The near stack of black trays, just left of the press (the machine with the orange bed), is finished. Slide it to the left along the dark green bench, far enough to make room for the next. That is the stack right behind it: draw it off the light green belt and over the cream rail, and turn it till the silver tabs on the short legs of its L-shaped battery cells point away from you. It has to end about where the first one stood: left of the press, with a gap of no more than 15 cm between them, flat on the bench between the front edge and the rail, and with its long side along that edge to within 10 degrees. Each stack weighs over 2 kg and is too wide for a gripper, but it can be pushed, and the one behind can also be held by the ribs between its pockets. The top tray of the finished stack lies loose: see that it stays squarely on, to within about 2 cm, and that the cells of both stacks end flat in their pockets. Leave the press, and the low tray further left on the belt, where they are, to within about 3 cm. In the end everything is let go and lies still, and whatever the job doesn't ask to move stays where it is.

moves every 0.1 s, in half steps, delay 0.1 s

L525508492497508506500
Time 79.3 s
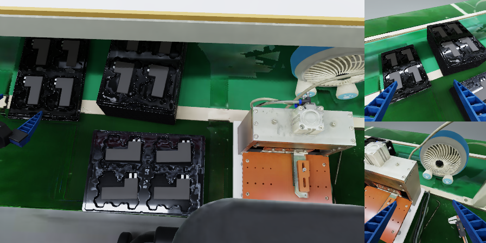C574 R612660270474556579595501531101e590633166 L407662306533558575592500460101e406637196

L551514483493514513500
L576522473490522517500
L587526468488526519500
L595528467486528521500e474472498
L595526467486530521500e467466507
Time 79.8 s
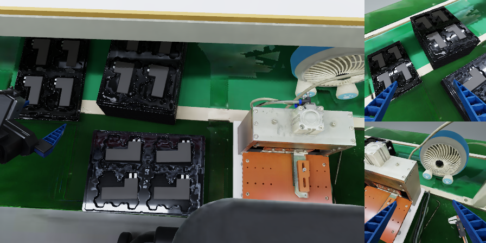C574 R612660270474556579595501531101e590633166 L423667301535567565584507446101e405636196

L595528465486530521500
L595528465486530521500
L599524467488530521500e465476555
L598524469488530523500e459470574
L597526465486532523500
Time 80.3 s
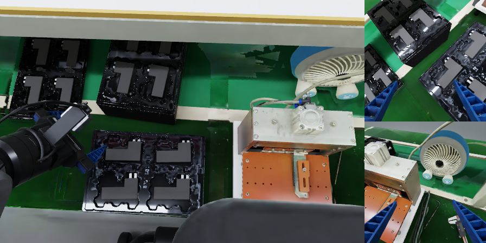C574 R612660270474556579595501531101e590633166 L448675292534583545564514425101e398630207

L597524467486532521500
L598522471488532521500e506502628
L600522471490532521500e521500641
L596522469490532523500
L598522469488532521500
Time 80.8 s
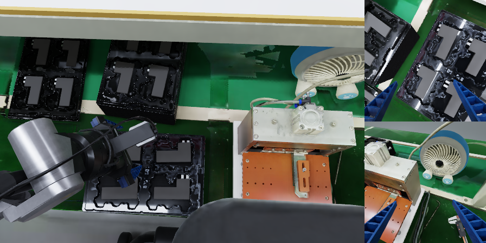C574 R612660270474556579595501531101e590633166 L473682283526593525540513409101e402628238

L590524472488532523500e571434678
L590524474488532523500e601436661
L592522473490532523500
L592522473490532523500
L590522472488530523500e648468579
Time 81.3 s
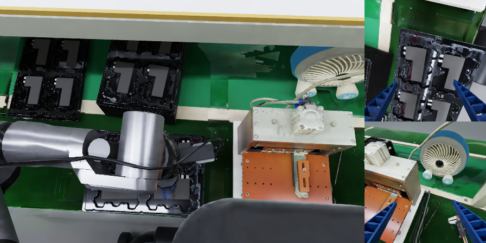C574 R612660270474556579595501531101e590633166 L494688275513599510516508402101e422619271

L588522474490528521500e648470557
L572518479494524517500
L559516483493518515500
L529508491497508508500
L510502497e519484506
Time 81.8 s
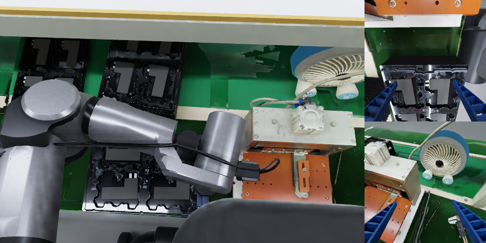C574 R612660270474556579595501531101e590633166 L512693269499600501496500400101e451615282

Le503482506
hold
hold
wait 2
L518512502498500502500
L537526505499502506500
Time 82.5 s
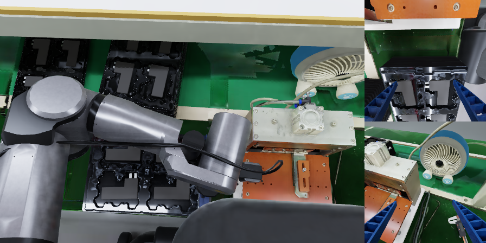C574 R612660270474556579595501531101e590633166 L513693270498600501495500400101e454613282

L536550503e558498497
L526566502500500504500e548500494
L507572505
L502570502
L488550499
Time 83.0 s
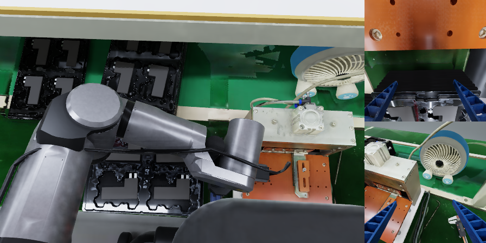C574 R612660270474556579595501531101e590633166 L519707270495600500495500400101e464615280

L478530498e497488506
L484512501e499480508
L492502505
hold
hold
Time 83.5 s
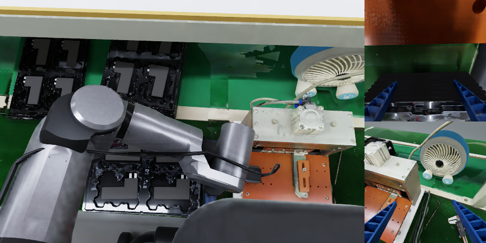C574 R612660270474556579595501531101e590633166 L516712270495600500495500400101e463616280

L470500503
L438498506
L416500508
L427504509501500506500
L424506507501500506500
L400502507e428474507
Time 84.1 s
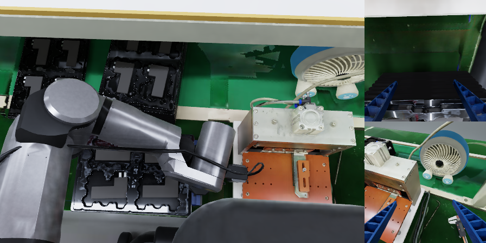C574 R612660270474556579595501531101e590633166 L508712270498600500494500400101e453613282

L383504513501498510500e422474501
L421506509501498510500
L430504506501498506500
L418502506
L398504507501498508500
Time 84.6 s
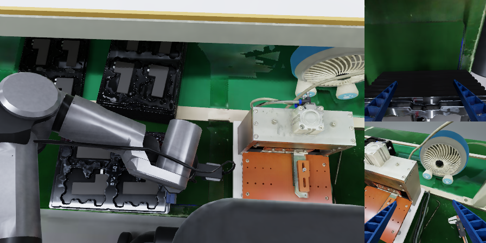C574 R612660270474556579595501531101e590633166 L489711272499600500494500400101e438609282

L426506505501498508500
L430504502499498508500e446502481
L416504504499500506500e429500470
L396504508501498508500
L414502506501498506500e437490472
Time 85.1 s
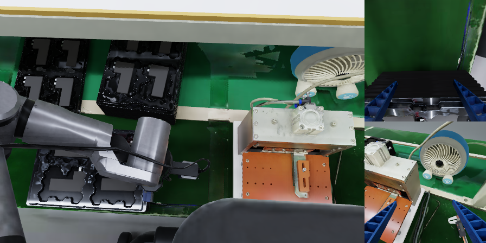C574 R612660270474556579595501531101e590633166 L478711273500600500492500400101e424607277

L396504508501496510500e428492462
L414504502499496506500
L402502505501496506500
L422502503501496508500
L422504501499498508500
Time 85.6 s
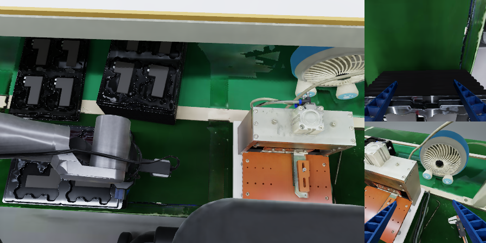C574 R612660270474556579595501531101e590633166 L459711275497600501494501400101e410602270

L420502501e450488458
L400502505501496508500e443484449
L380502509501498508500e432478440
L376504505499494514500
L408504501499496508500
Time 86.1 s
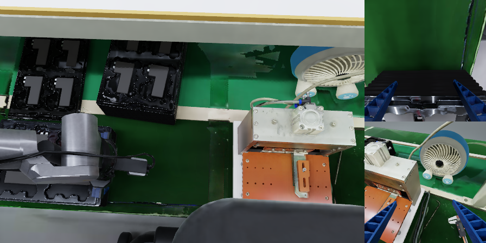C574 R612660270474556579595501531101e590633166 L447710275498600501493501400101e401599263

L406502505501496506500
L414502504499496510500
L424502503499496508500
L436502500499496506500e479490470
L430502501499496508500e479492470
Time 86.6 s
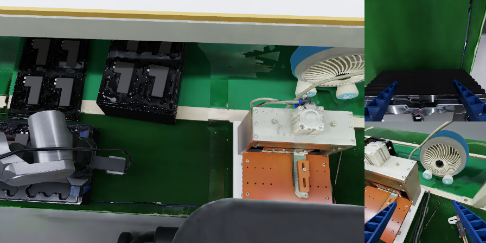C574 R612660270474556579595501531101e590633166 L434710276499600501492500400101e396594256

L434502502499496510500
L414502504499496510500e481486470
L424502503501496510500e483490473
L434502502501496510500e486492477
L438500502501494510500
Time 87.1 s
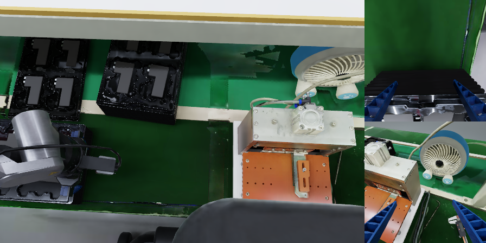C574 R612660270474556579595501531101e590633166 L428710276499600501492501400101e393592253

L452500500499496508500
L456500500499496506500
L456502500499496506500
L456502500499496508500
L462502500501496508500
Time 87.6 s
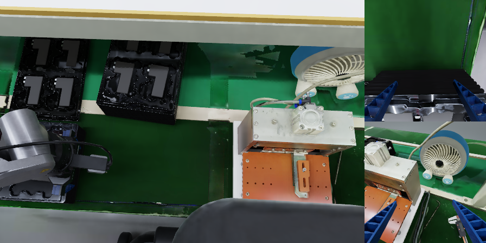C574 R612660270474556579595501531101e590633166 L424710277499600500493500400101e392591251

L462502500501496510500
L462502498499496510500
L464500497499498508500
L500500500500500500500
hold
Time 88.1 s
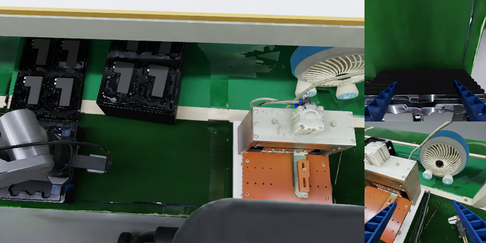C574 R612660270474556579595501531101e590633166 L423710277499600501493501400100e392591251

hold
hold
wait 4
L514478501500504500500
L530456503500508500500
L540436516502522498491
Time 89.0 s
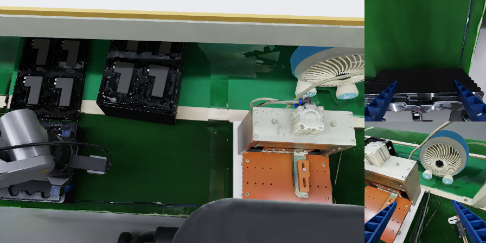C574 R612660270474556579595501531101e590633166 L424708277498600500491500400100e392589251

L536426525502534498491
L539416535502544500484
L546412540504550500489
L556438559510556501483
L559466575514562505488
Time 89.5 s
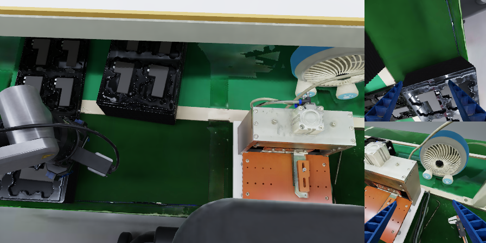C574 R612660270474556579595501531101e590633166 L434689283497600502456501410080e394583252

L566490584517566506481e533534553
L567502590519566508487e537542553
L568510586517564508482
L566510586517566508488
L562508585517562508483
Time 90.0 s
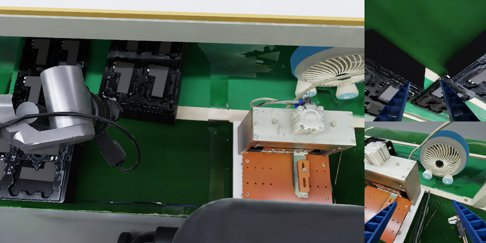C574 R612660270474556579595501531101e590633166 L449688305496598519413506451052e402589264

L560508579517558508488
L555506569515552507486
L548506562513546505491e524522518
L539504553511538505490e519520512
L536504543508532503494
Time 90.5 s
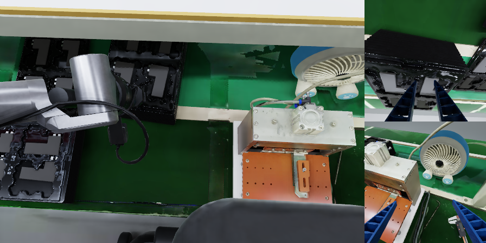C574 R612660270474556579595501531101e590633166 L463690324502594533400502501028e410594272

L529502531508524501494
L520502524506518501500
L511502511502510502500
L506500503
L504500500
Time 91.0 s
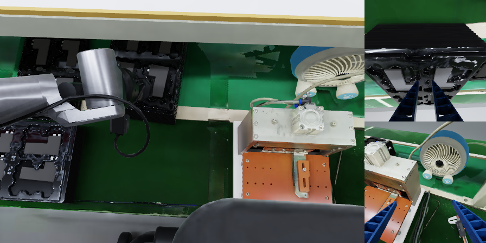C574 R612660270474556579595501531101e590633166 L467691330505593537401500514022e413596274

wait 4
L504506500498502498500
L504512500496502498500
L502516500494500499500
L502516500
L500516502
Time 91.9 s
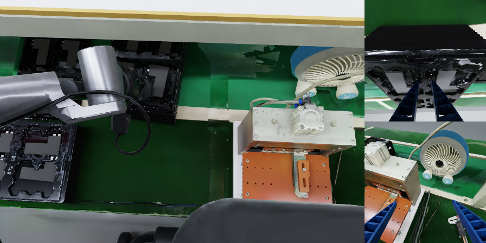C574 R612660270474556579595501531101e590633166 L468693330506594534401501514022e414596274

L500516502
L500510502
L500508502
L500508502
L500510502
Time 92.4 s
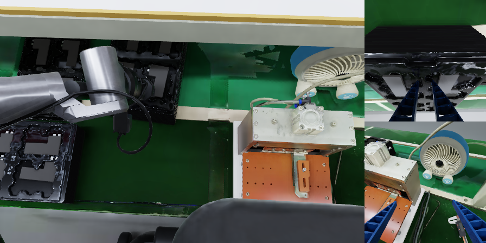C574 R612660270474556579595501531101e590633166 L468696330506594534401501514022e415598275

L500508502
L500508502
L500508502
L500508500
L498506500
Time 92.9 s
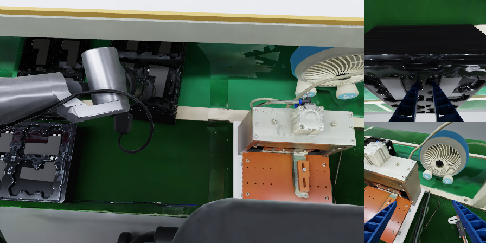C574 R612660270474556579595501531101e590633166 L468697331506594534401501514022e416599275

L498506498498500500477
L498506496498500500477
L501506494498500498484
L501506494498500500484
L501506494498500500484
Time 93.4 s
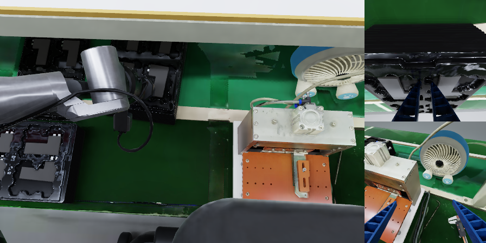C574 R612660270474556579595501531101e590633166 L468697332506594534401501514017e416599275

L501506494
L501506494
L501506494
L501506494
L501506494
L501506494
L501506494
L501506494
L501506494
L501506494
L501502494
L501496492
L503492488
L503488486
L507488487
L509490487
L509490487502498498490
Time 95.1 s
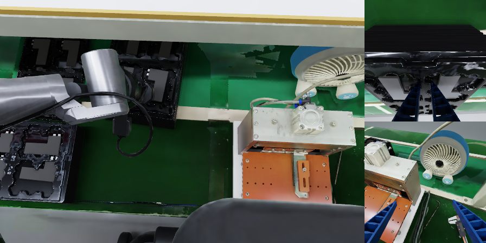C574 R612660270474556579595501531101e590633166 L467697327505595532401501514017e415598275

L509490485
L509492485
L509492487
L509492485502498498490
L508492483
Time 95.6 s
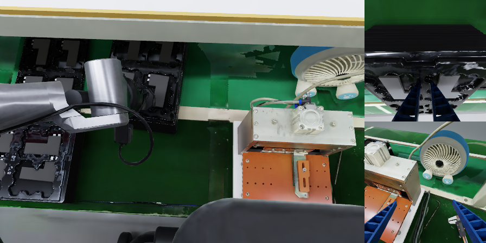C574 R612660270474556579595501531101e590633166 L468696323505594532401501512017e414598274

L508492483
L509494485
L508494483502498500490
L508494481
L510494479
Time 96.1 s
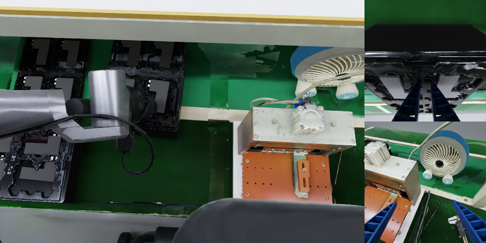C574 R612660270474556579595501531101e590633166 L469696319504594533400501510017e413599273

L510494479
L510496477502500498490
L510496477502498498490
L510496473
L510496473
